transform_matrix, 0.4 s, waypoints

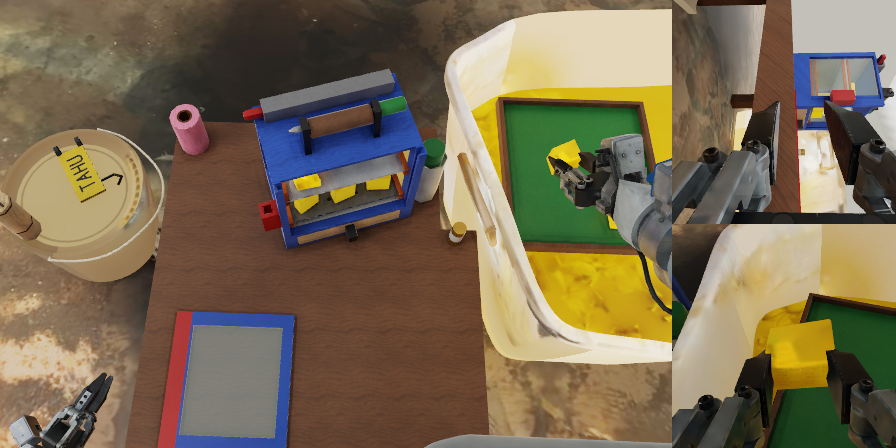R 538 -236 218, 77 26 -58, 33 -94 0, 32. L 226 455 3, 89 -45 0, 0 0 100, 29. Camera 94 79 969, 40 1 -92, 4 -100 0
right matrix: 0.548 0.327 0.770 0.538 0.193 -0.945 0.264 -0.236 0.814 0.004 -0.581 0.218; gripper: 0.032
left matrix: 0.451 -0.001 0.893 0.226 0.893 -0.003 -0.451 0.455 0.003 1.000 0.000 0.003; gripper: 0.029

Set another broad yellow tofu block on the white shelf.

right matrix: 0.524 0.400 0.752 0.476 0.227 -0.917 0.329 -0.074 0.821 -0.002 -0.571 0.213; gripper: 0.030
left matrix: 0.450 -0.001 0.893 0.226 0.893 -0.002 -0.450 0.455 0.003 1.000 0.000 0.003; gripper: 0.030
